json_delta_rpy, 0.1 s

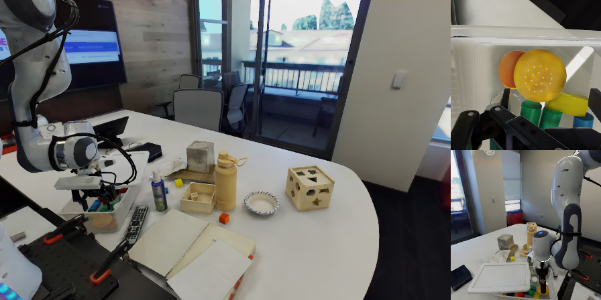R 321 218 74, -8 -4 -100, -55 83 1, 85. Camera -8 -532 643, 78 45 -44, 49 -87 -1

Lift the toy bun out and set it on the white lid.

{"arm": {"position": {"x": 0.3, "y": 0.1, "z": -0.2}, "rotation": {"roll": 0.0, "pitch": -0.2, "yaw": 0.1}}}
